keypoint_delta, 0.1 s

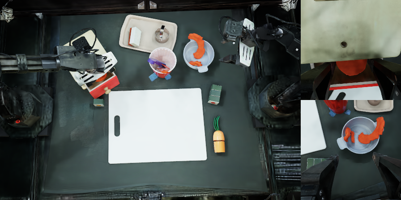R 240 887 395, -57 82 12, 18 -1 98, 61. L -199 969 335, -9 98 19, 83 -3 55, 55. Camera 1053, -1 97 24, 100 1 0

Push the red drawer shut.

R500500500499500495501500504 L499518495490500500497498505
